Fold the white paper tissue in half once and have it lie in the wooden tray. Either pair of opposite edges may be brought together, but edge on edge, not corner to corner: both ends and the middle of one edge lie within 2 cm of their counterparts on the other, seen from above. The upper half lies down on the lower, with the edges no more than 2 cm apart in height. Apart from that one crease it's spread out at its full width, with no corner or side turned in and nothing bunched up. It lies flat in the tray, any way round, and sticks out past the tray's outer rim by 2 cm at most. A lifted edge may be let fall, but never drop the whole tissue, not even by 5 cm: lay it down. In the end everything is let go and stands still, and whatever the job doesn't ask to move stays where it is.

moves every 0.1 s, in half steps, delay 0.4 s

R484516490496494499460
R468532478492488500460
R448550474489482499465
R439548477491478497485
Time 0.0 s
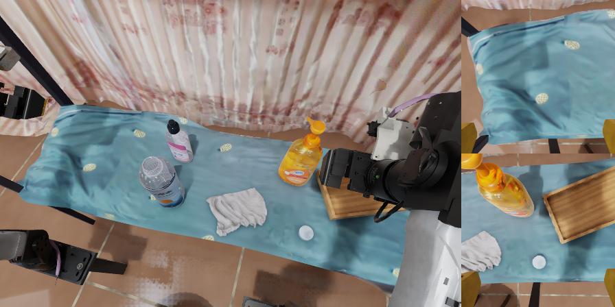C560 R557600294509589546597502477094 L385601337510588546597501477094

R442544482494478494492
R448546495494480494500
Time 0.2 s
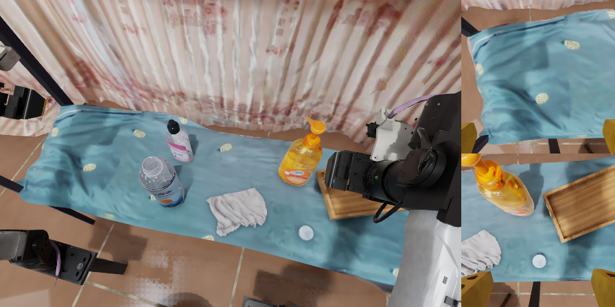C560 R557602294508590544597503478065 L385601337510588546597501477094

R449552505492480494500
R451552511492482494500
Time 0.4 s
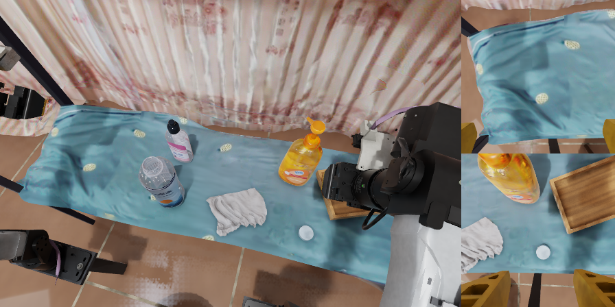C560 R552607291504592539598503482044 L385601337510588546597501477094

R451554519492482496500
R452556527492484496500
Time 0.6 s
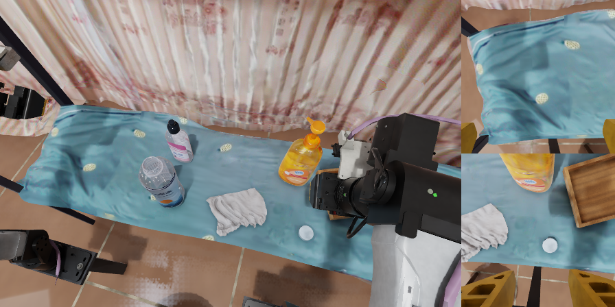C560 R546612289502593536599502489040 L385601337510588546597501477094

R453556531492484496500
R453560538492484496500
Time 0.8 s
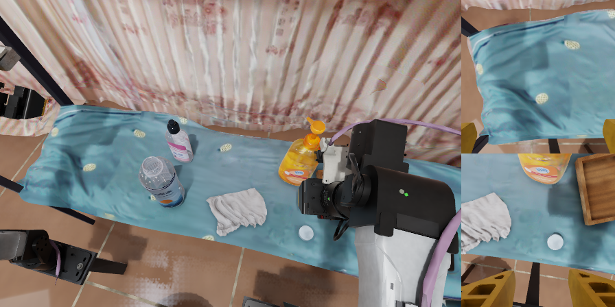C560 R542617288500595532600501496040 L385601337510588546597501477094

R453562538492484496500
R453560538493484498500
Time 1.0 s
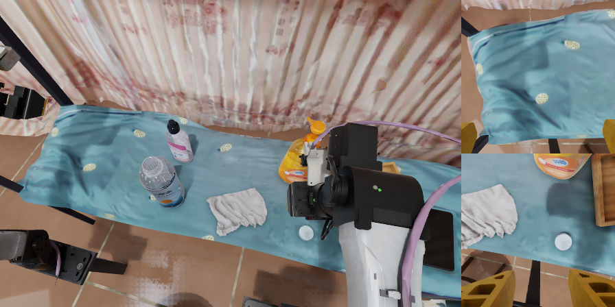C560 R537622289499596529600501502040 L385601337510588546597501477094

R455556537493486498500
R460548533495488497500
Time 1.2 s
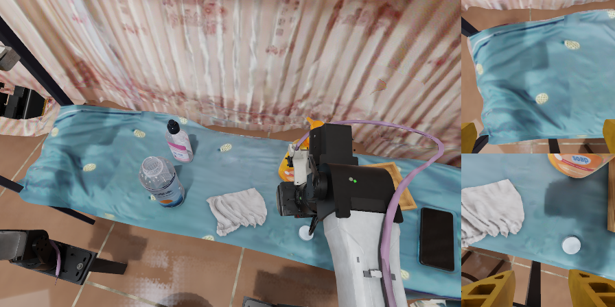C560 R533627291498597525600501508040 L385601337510588546597501477094

R465540530495490497500
R472534523497492499500
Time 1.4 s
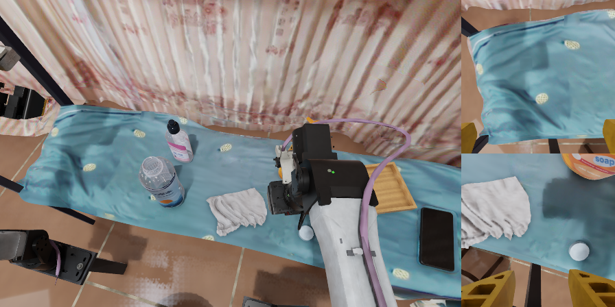C560 R529632293497598521599500513040 L385601337510588546597501477094

R476528518497492499500
R479524513497494499500
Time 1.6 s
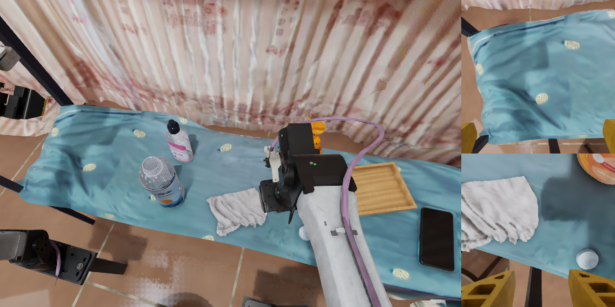C560 R526637295496598518598501518040 L385601337510588546597501477094

R480520510497494499500
R484520509497496499500
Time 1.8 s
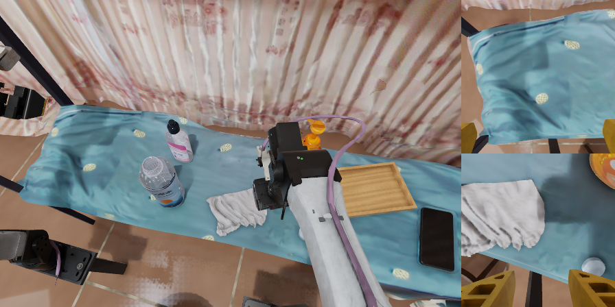C560 R523640297496599516598501521040 L385601337510588546597501477094

R485518507496496499500
R485518507496496499500
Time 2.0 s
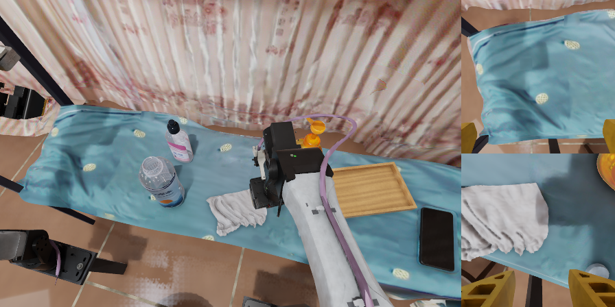C560 R522642298496599515597501523040 L385601337510588546597501477094

R485518507496494499500
R487514506
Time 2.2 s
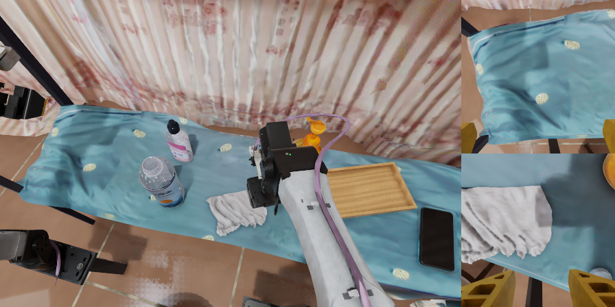C560 R520643299496599515597501524040 L385601337510588546597501477094

R489508504
R492504502
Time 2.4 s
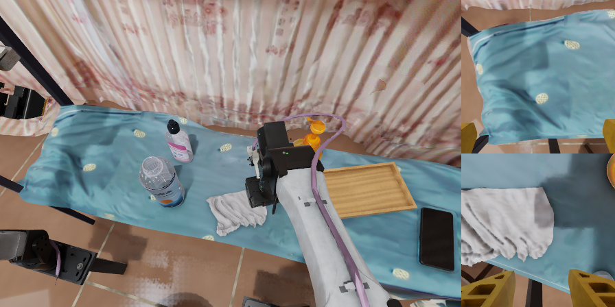C560 R520644300496599514597501525040 L385601337510588546597501477094

R494504500
R494504500
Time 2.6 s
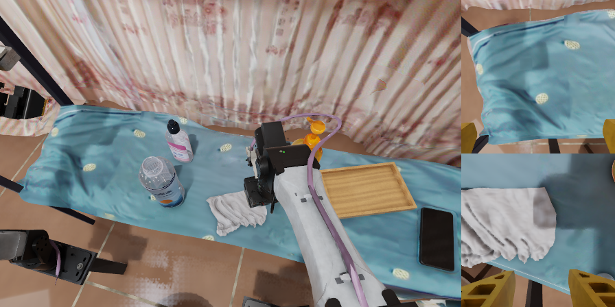C560 R519646300496599512597501526040 L385601337510588546597501477094

R494504500
R496504499
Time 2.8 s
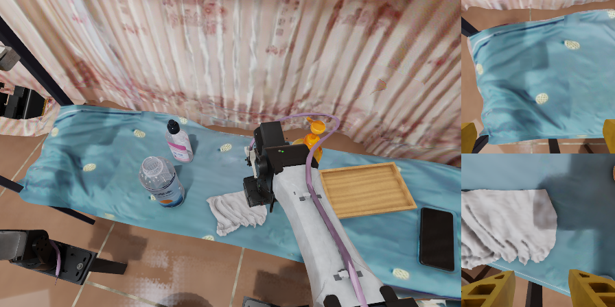C560 R519646300496599513597501526040 L385601337510588546597501477094

hold
hold
hold
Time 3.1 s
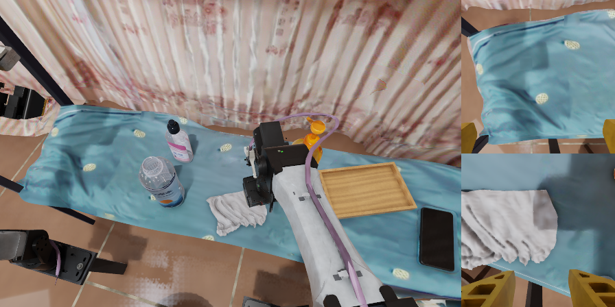C560 R518646300495599513596501526040 L385601337510588546597501477094

R506524506
R513550515
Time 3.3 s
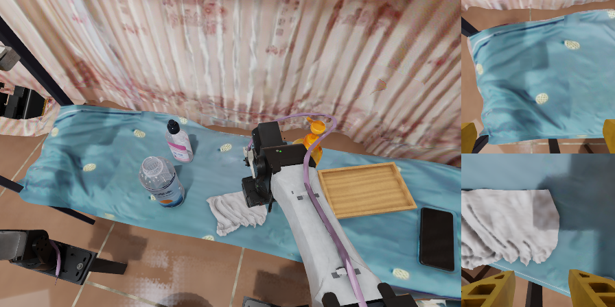C560 R518646300495599512596501527040 L385601337510588546597501477094

R519574521
R523582528
R525572534504498501500
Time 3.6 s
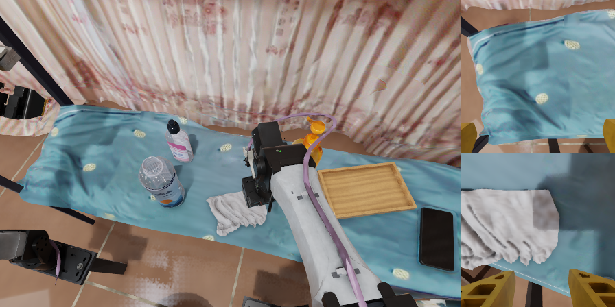C560 R518647300495599512596501527040 L385601337510588546597501477094

R518542530508498500500
R513532527508498500500
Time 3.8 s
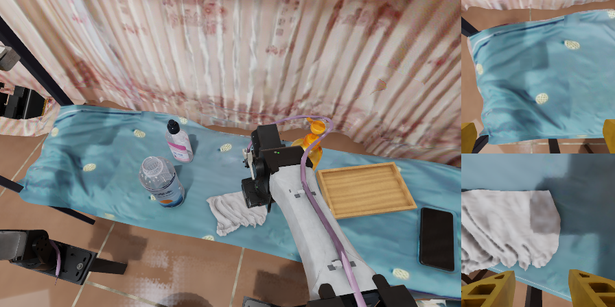C560 R518651301496599511596501527040 L385601337510588546597501477094

R511530522508498500500
R513536515
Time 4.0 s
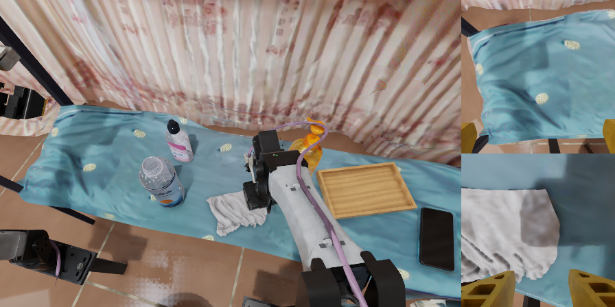C560 R520658301496600508596501527040 L385601337510588546597501477094

R513534509
R511526509
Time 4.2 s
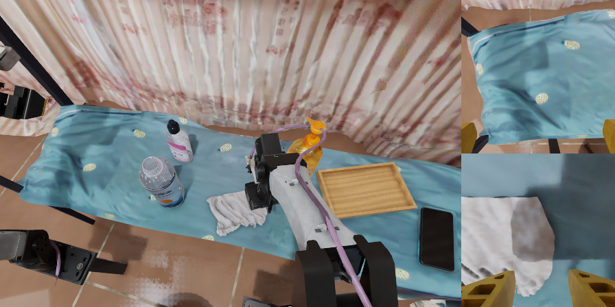C560 R521662303496600509596501528040 L385601337510588546597501477094

R509520510
R510520505
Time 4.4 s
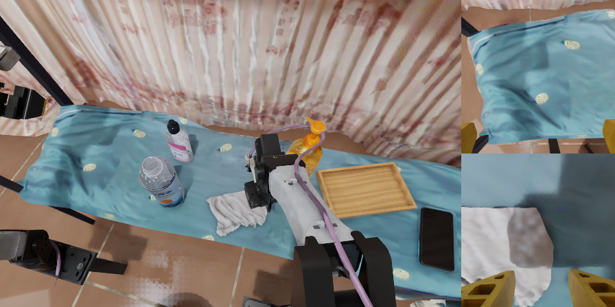C560 R521665305496599511596501529040 L385601337510588546597501477094

R509516503
R509516501
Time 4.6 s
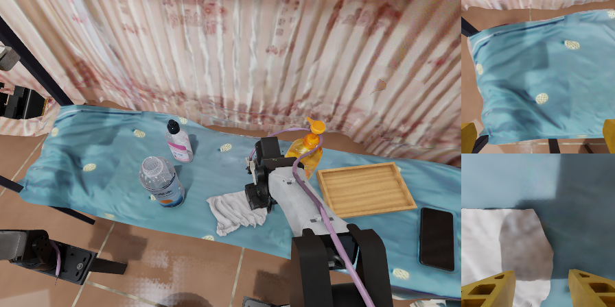C560 R521668305496599511596501529040 L385601337510588546597501477094

R509516503
R511520501
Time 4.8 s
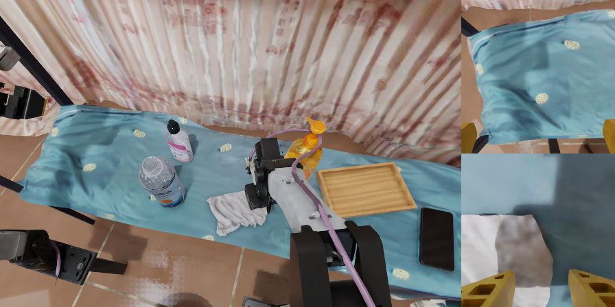C560 R521669305496599512596500529040 L385601337510588546597501477094

R510516499
R510514499
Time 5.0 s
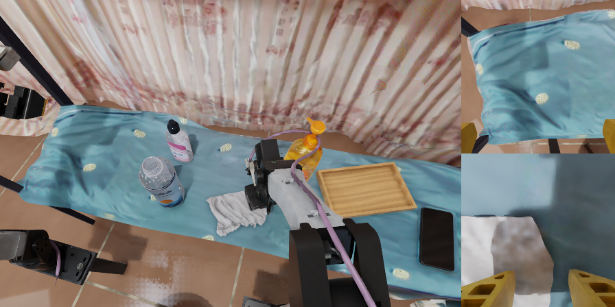C560 R521670305496599512596500529040 L385601337510588546597501477094

R510512499
R510512499
